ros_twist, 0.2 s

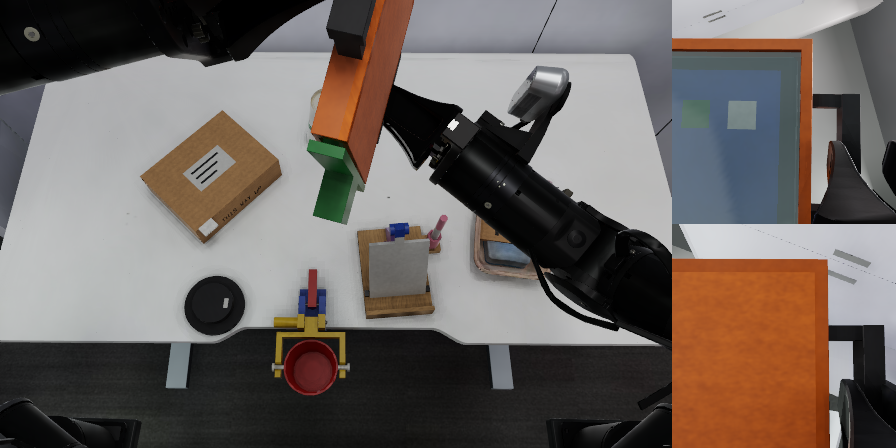R 281 -37 489, 62 77 15, 35 -10 -93, 11. L 206 6 703, 20 -97 13, -33 5 94, 24. Camera 10 -2 857, 39 2 -92, 1 -100 -1

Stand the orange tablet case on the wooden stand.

right_twist: {linear: {x: -0.003, y: -0.001, z: 0.000}, angular: {x: -0.02, y: 0.02, z: -0.02}}
right_gripper: {position: 0.000}
left_twist: {linear: {x: -0.009, y: -0.007, z: -0.011}, angular: {x: -0.15, y: -0.09, z: 0.09}}
left_gripper: {position: 0.025}
